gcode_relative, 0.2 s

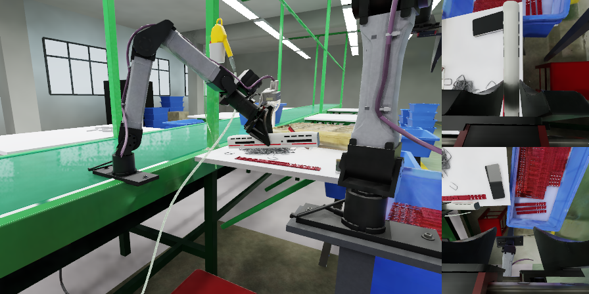R 280 -363 298, 46 -2 -89, -2 -100 1, 87. L 308 -26 91, 10 -80 -59, -99 0 -17, 33. Camera -467 -307 226, 84 51 -19, 52 -86 0

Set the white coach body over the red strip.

T2 G91 G1 X10.4 Y-2.5 Z-7.0 A-1.7 B-4.0 C0.5 S0.0
